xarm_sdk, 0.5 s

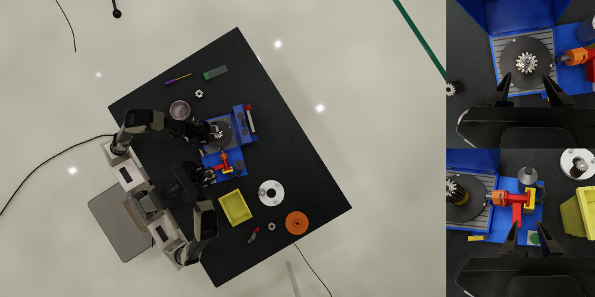R 314 -46 87, 72 -16 -68, -19 -98 2, 38. L 413 131 94, 52 -25 -82, -43 -90 0, 67. Camera 382 -31 1459, 3 5 -100, 85 -52 0
right.set_servo_cartesian([313.8, -46.3, 86.7, 177.9, -47.0, -9.5])
right.set_gripper_position(324)
left.set_servo_cartesian([412.7, 131.4, 93.5, -179.8, -35.3, -25.7])
left.set_gripper_position(562)

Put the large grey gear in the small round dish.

right.set_servo_cartesian([312.7, -26.1, 79.8, 177.8, -45.4, -10.3])
right.set_gripper_position(325)
left.set_servo_cartesian([412.7, 131.5, 93.5, -179.8, -35.3, -25.9])
left.set_gripper_position(571)
